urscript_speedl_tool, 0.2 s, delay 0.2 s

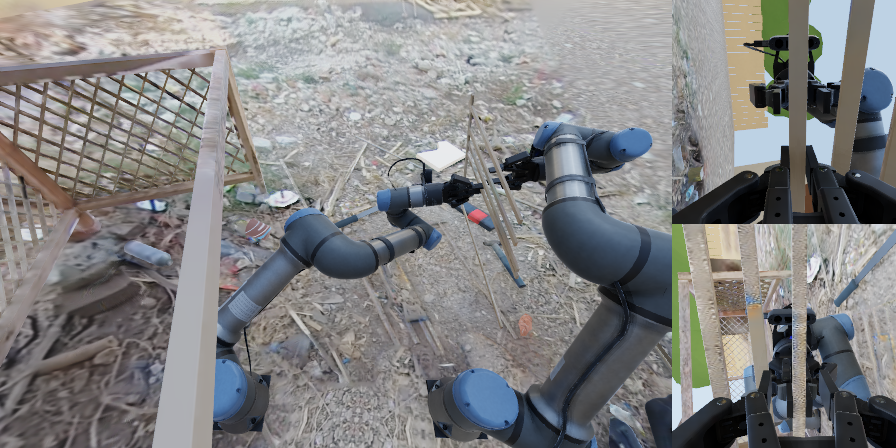R 492 541 665, -96 27 10, 27 96 -2, 42. L 448 558 626, 96 -27 -10, -27 -96 2, 14. Camera 920, -1 76 65, 100 1 0

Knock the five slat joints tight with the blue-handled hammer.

speedl(in_tool([-0.010, 0.005, -0.006, -0.02, 0.00, 0.01]), a=5) # right
rq_move(132) # right
speedl(in_tool([0.000, 0.000, 0.000, 0.00, 0.00, 0.00]), a=5) # left
rq_move(254) # left
